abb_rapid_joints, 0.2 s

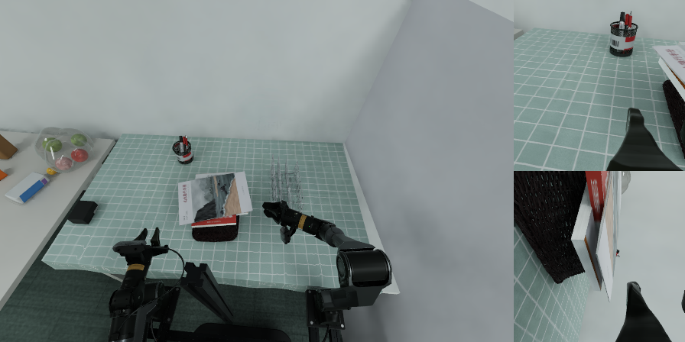R joints 6 84 -27 -69 -68 -56, 281 -83 181, 43 89 -18, 8 15 98, 31. L joints 9 2 -7 -5 22 7, 178 317 170, 96 11 -24, 11 -99 -1, 33. Camera -113 -39 904, 62 0 -79, 3 -100 3
T_ROB_R: MoveAbsJ [5.7,84.3,-27.1,-68.6,-67.7,-56.3], vmax, fine, tool0;
T_ROB_R: g_MoveTo 31.1;
T_ROB_L: MoveAbsJ [9.4,1.6,-7.1,-5.1,21.8,7.2], vmax, fine, tool0;
T_ROB_L: g_MoveTo 33.4;

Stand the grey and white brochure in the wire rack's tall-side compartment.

T_ROB_R: MoveAbsJ [7.0,87.5,-27.0,-66.2,-68.0,-59.8], vmax, fine, tool0;
T_ROB_R: g_MoveTo 30.1;
T_ROB_L: g_MoveTo 33.8;
